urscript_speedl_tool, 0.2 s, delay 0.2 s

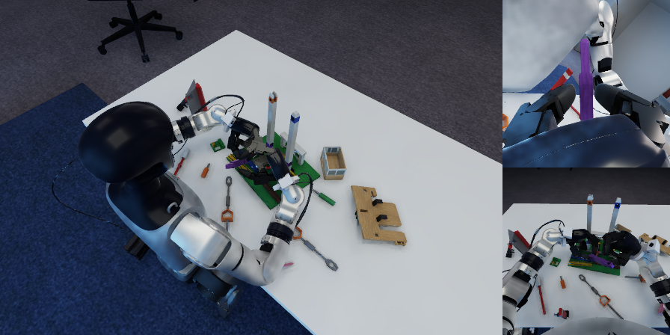R -27 626 463, -100 2 -3, -3 -66 75, 21, tips -12 69 128, -13 98 126, -49 43 59. L -19 691 527, -6 48 -88, 97 -18 -17, 15, tips 6 71 125, 7 93 131, 46 40 57. Camera 794, 0 81 58, 100 0 0

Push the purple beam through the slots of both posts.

speedl(in_tool([-0.002, -0.002, -0.019, 0.00, 0.00, 0.00]), a=5) # right
rq_move(183) # right
set_thumb([0.000, 0.000, 0.000]) # right
set_index([0.000, 0.000, 0.000]) # right
set_middle([0.000, 0.000, 0.000]) # right
speedl(in_tool([0.000, 0.000, 0.000, 0.00, 0.00, 0.00]), a=5) # left
rq_move(255) # left
set_thumb([0.000, 0.000, 0.000]) # left
set_index([0.000, 0.000, 0.000]) # left
set_middle([0.000, 0.000, 0.000]) # left
